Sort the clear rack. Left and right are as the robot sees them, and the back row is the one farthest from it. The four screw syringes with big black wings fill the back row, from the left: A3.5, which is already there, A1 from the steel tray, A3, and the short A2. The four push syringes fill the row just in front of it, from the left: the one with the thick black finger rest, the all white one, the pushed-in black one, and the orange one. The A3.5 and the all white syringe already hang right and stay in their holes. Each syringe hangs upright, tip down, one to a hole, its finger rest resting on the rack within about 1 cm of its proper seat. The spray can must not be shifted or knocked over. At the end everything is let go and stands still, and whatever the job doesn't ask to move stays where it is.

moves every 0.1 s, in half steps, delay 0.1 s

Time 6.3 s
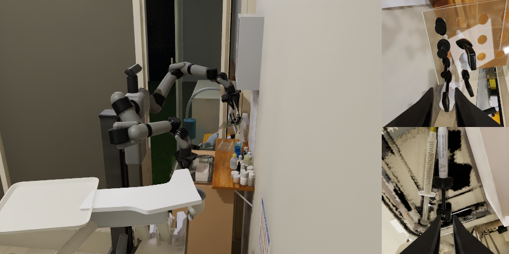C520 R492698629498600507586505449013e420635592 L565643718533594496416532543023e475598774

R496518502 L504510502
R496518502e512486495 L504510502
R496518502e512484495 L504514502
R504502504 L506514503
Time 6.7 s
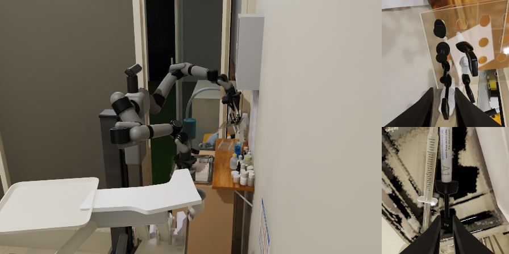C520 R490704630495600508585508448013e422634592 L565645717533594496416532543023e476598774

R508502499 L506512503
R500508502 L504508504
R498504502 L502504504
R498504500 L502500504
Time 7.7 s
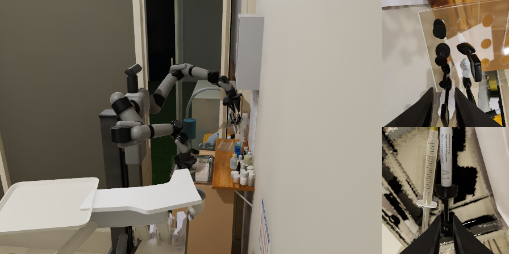C520 R491704630497600507585506448013e423633592 L566647718533594496415531543023e476599773

hold
R500510502 L502506500
R501518506 L502510500
R498514504500498502500 L502510500
R496512502 L502512502
R498512500 L504512500
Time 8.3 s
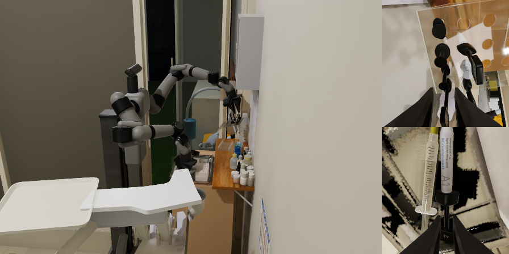C520 R491706631497600507586506449013e424633592 L567649718533594497415531543023e477600773

R496512500e510484497 L502510500500498500500
R498508500e510482497 L502510498
R504494502 L502510498
R502500502 L502514496
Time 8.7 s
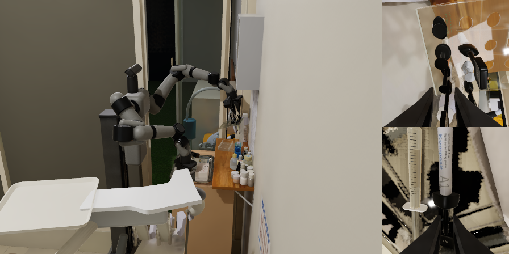C520 R491708630496600507585507448013e425631592 L567650718534594497415532542023e477600773

L504514498
L502508498
R498502502500500500495 L500502500500500500495
R498502502500500500495 L500500500500500498495
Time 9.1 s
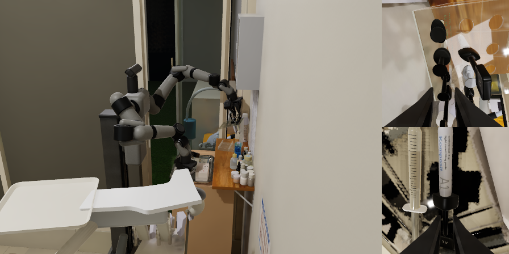C520 R491708631497600507586507449013e425631592 L568652718533594497415531542023e478601772

R498500500500500500495 L500500500500502500492
R498500500500500500495 L498500498500502500492
Re504490498 L498502498500502500494
Re504490498 L498500500500500500495
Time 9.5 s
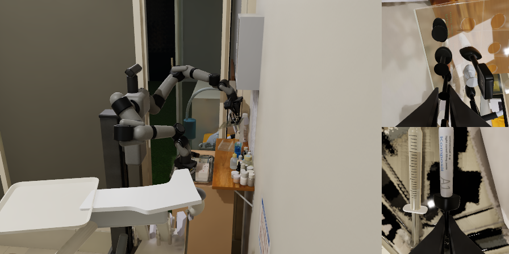C520 R491708631497600507586507449004e425631592 L568652718534594497415532542012e478601772

L500500500500500500495
R500500500500500500506 L500500498500500500495
L500500498500500500506
hold
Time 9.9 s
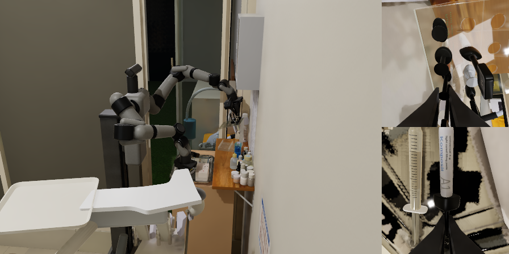C520 R491708631497600507586507449004e426630591 L568652718534594497415532542011e478601772

hold
hold
R500492500 L500490500
R500484500 L500482502
R502464500 L498472502
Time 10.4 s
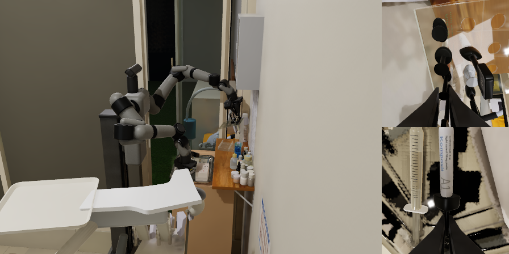C520 R491708631496600508586507449004e426630591 L568652718534594497415532542011e478601772

R502448500 L496460504
R496444498 L497448506
R490440501 L495442507
R494430501 L487414507
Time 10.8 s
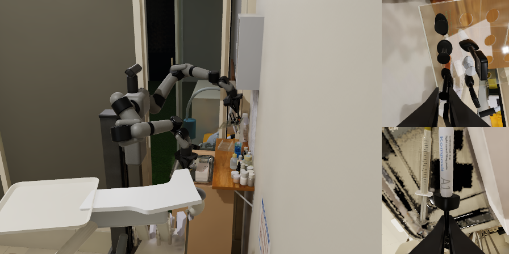C520 R492696631497600507586506450004e422632592 L567647719533594499415531542011e476598773

R496428498 L481388510
R496432498 L477388510495500492500
R498432500 L473406509495500488500
R525444491489490489500 L463430508495500490500
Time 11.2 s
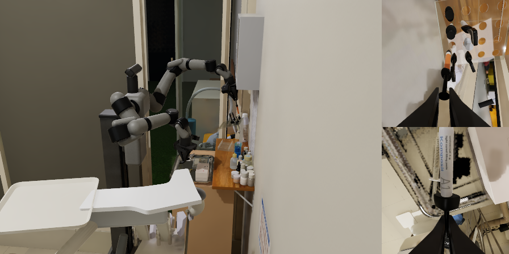C520 R490683631495600508586508450004e421631592 L563628721536593497415534541011e472593775

R549464485478480482500 L460436504497498490500
R553474489474474483500 L452460483497492490500
R557472488474474483500 L444484463495488488500
R535482492485486489500 L463500472497496494500
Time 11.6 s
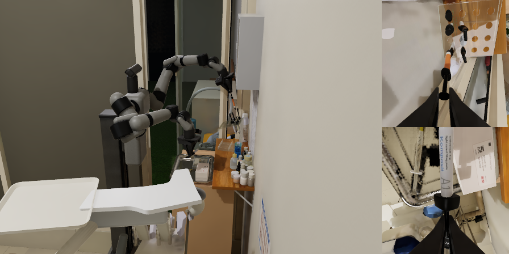C520 R499676629506600494592492462004e423628593 L555619720542591496416540536011e466591779

R534480495485486487500 L465504473497494494500
R548472493478480484500 L457502468495486490500
R536476496483486488500 L461504468499494494500
R534476501483486488500 L490522477
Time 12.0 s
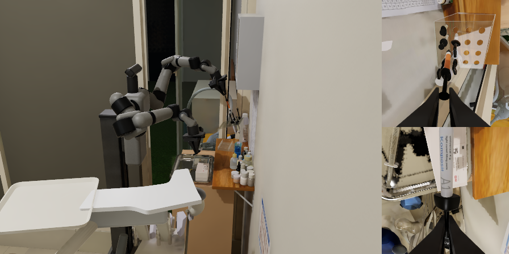C520 R506672628516597483595480475004e427625593 L546620713546589497416545531011e465590779

R542472500478480486500 L506542483500494502500
R534476503483484490500 L500542484
R516488500493494495500 L505538487503500506500
R506496499 L511530491
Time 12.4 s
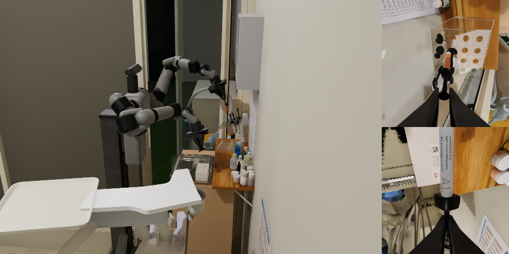C520 R512668628524594475595472487004e430622594 L546626710546589498415544529011e467590777

R504496498 L511532493500500504500
R502496498 L510524495500500504500
R502496498 L512516497
R504496498 L510514495500500504500
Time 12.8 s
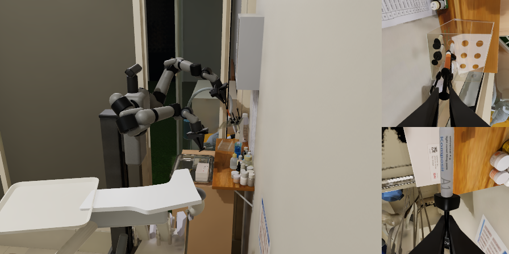C520 R512668628525593475595471487004e430622594 L548631709544590499414542530011e469591775

R502496498 L508514495
L504514498
L504514498
L504514498
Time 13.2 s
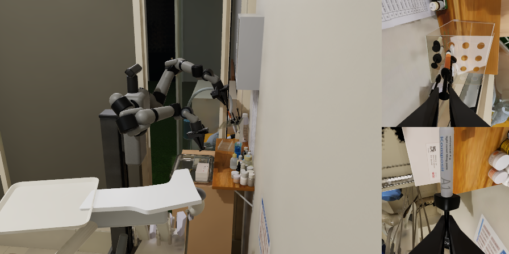C520 R513668628525593474595471488004e430621594 L549633709543590499414541530011e470592774

L504514498
L502508500
L502504500
hold
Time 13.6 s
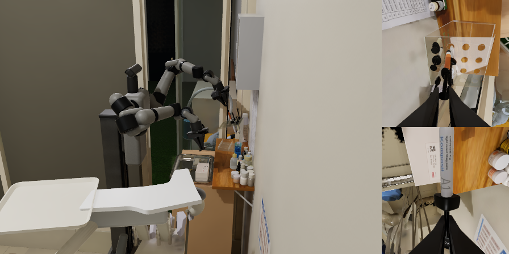C520 R513668628526593474595471488004e430621594 L550635709543590499414541530011e471592774

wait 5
L498504500
L496508498
L498514498
L500516498
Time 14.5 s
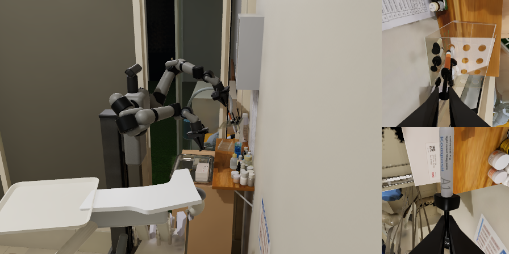C520 R513668628526593474595471488004e430622594 L550635708543590499414541530011e471593774

L502524498
L504528498
L508536497
L512542499
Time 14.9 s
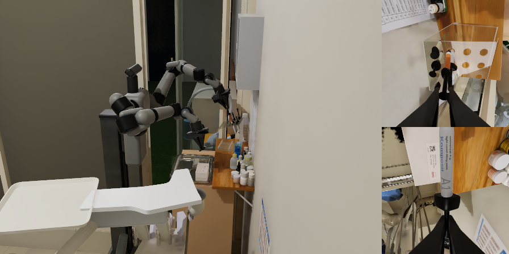C520 R513668628526593474595471488004e430622594 L551639707543590498414541530011e472594774

L512544499
L512540499
L512530499
L510522501
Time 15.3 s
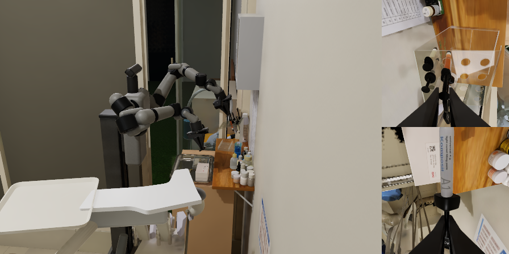C520 R513668628526593474595471488004e430622594 L553648706542591498414540530011e475597773

L508518501
L506514501
L506512501
L506514503
